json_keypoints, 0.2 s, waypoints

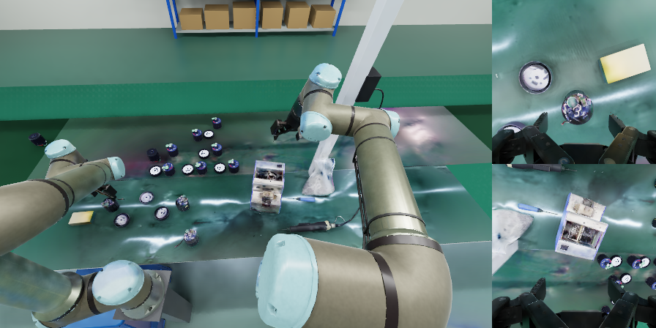R 492 -199 347, 25 18 -95, -21 97 13, 87. L 349 569 86, 0 0 -100, 18 98 0, 87. Camera -120 -63 926, 63 2 -77, 4 -100 1
{"right": {"points": [461.8, -220.7, 461.1, 502.8, -250.9, 339.9, 480.6, -147.0, 353.8]}, "left": {"points": [349.4, 569.4, 206.3, 358.8, 622.3, 86.3, 339.9, 516.7, 86.3]}}

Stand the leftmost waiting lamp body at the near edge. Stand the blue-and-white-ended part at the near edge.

{"right": {"points": [492.4, -103.3, 406.4, 525.0, -133.0, 282.6, 494.2, -31.3, 296.5]}, "left": {"points": [349.1, 569.6, 206.2, 358.6, 622.4, 86.2, 339.8, 516.5, 86.3]}}
